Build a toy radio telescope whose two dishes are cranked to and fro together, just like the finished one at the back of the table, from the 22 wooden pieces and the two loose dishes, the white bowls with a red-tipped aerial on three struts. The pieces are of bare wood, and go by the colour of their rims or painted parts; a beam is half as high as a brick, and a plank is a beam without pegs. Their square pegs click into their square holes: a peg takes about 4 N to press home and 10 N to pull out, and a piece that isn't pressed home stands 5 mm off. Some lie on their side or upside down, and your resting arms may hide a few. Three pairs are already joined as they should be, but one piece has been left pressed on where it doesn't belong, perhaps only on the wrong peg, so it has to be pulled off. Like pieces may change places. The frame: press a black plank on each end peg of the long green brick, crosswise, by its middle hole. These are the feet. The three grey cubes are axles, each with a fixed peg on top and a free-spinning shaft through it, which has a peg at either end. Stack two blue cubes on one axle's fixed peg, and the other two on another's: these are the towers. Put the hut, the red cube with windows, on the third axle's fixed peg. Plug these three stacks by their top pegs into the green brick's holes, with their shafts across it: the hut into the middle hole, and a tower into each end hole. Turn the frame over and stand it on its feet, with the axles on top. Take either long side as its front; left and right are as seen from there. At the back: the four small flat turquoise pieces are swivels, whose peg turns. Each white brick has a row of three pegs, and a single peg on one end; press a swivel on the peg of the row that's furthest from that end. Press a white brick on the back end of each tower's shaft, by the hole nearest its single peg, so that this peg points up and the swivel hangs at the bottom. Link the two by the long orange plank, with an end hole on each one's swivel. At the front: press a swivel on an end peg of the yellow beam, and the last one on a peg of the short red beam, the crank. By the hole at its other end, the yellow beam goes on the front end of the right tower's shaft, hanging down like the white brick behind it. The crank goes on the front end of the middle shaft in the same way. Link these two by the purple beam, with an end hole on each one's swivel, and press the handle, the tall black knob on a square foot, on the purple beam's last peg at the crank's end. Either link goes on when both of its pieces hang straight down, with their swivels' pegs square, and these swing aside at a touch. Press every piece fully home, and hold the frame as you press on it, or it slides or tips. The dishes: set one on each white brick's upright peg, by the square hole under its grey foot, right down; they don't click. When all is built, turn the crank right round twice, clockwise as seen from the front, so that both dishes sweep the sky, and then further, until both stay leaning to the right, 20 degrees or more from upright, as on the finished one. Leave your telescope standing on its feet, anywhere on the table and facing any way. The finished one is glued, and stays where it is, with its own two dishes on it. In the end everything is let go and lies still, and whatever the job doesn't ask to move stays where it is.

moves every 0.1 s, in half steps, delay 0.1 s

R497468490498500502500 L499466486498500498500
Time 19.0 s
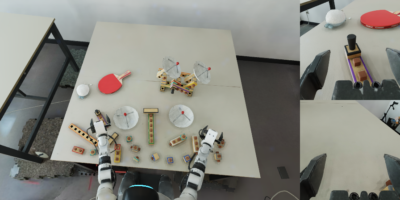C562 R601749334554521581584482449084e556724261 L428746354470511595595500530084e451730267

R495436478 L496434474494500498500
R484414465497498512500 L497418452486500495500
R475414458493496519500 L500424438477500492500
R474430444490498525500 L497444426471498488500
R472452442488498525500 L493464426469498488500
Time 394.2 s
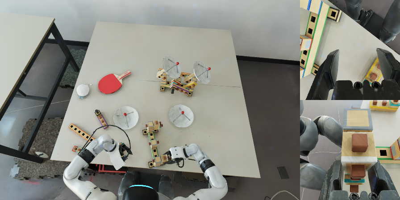C562 R523738289416551481478501598031e573697259 L476738292547585476421529447057e427694270

L467512516522524531500
L467512516524524530500
L467512514522524529500
L467512514522524531500
L467512514522524531500
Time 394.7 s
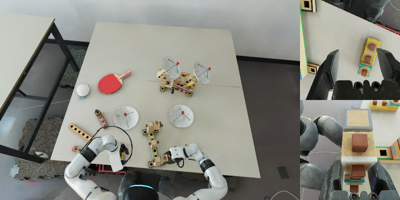C562 R523738289416551481478501598031e573697259 L470741294523596484407517468057e428693271

L469516516524526530500e507480508
L469518516522524529500e506480506
L477516510513514519500
L482520503507506512500
L492518507504502506500
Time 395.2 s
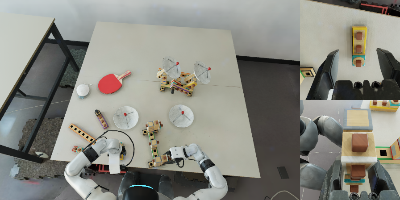C562 R523738289416551481478501598031e573697259 L464744296503600496401502487057e429690273

L492518507
L494518506502498504500
L494518506504498504500
L494518506
L494516506502498504500e504496504
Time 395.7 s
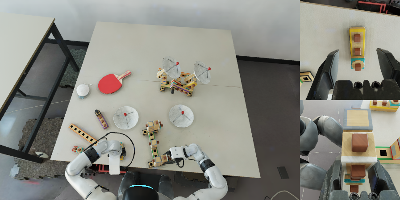C562 R523738289416551481478501598031e573697259 L463748296500600498401500490057e429691273

L496510506e504492504
L496506506
L496504504
L498500506
L498500506
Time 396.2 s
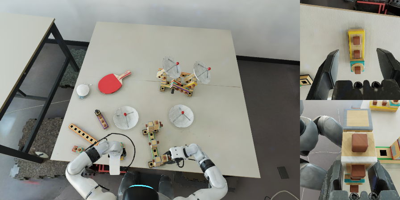C562 R523738289416551481478501598031e573697259 L463749296499600498400499491057e430691273

L499500508
L498500506
L498498504
hold
hold
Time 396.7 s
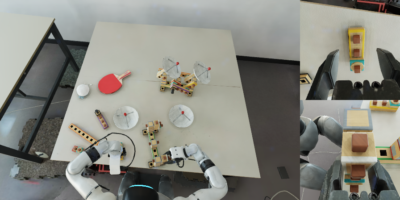C562 R523738289416551481478501598031e573697259 L463749297499600499401498490057e430691274

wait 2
L500520500502500500500
L500536500
L500538500
L500532502504500500500
L500530500
L500528498
